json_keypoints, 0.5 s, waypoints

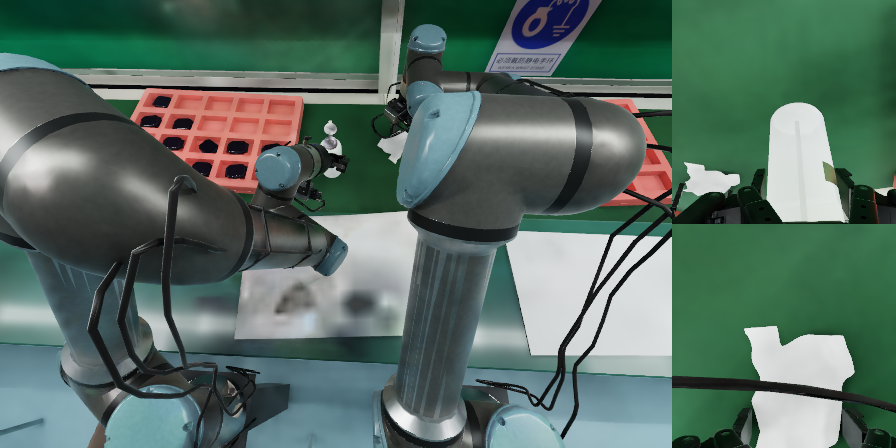R 724 -160 -3, 0 0 -100, 73 69 0, 75. L 613 44 58, 66 -26 -71, 37 93 0, 60. Camera 82 -11 752, 43 4 -90, 5 -100 -3
{"right": {"points": [723.9, -160.1, 117.2, 689.2, -192.6, -2.8, 758.3, -127.6, -2.8]}, "left": {"points": [533.9, 75.2, 142.5, 627.4, 81.2, 57.5, 598.0, 6.8, 57.6]}}

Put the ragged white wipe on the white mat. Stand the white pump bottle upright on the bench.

{"right": {"points": [724.4, -160.4, 124.0, 698.5, -184.3, 4.0, 749.5, -135.8, 4.0]}, "left": {"points": [533.9, 75.2, 142.5, 619.4, 60.9, 57.6, 606.3, 27.4, 57.6]}}
